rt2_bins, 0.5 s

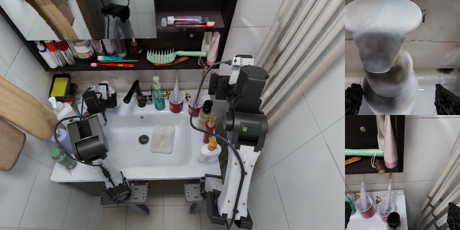R 265 -222 483, 93 -8 -37, -9 -100 0, 94. L 486 299 128, 92 -8 -39, -6 -100 5, 69. Camera -160 -32 946, 53 -1 -85, -2 -100 -1

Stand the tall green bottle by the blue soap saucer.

0 128 128 128 128 128 128 0 96 114 168 128 120 142 65
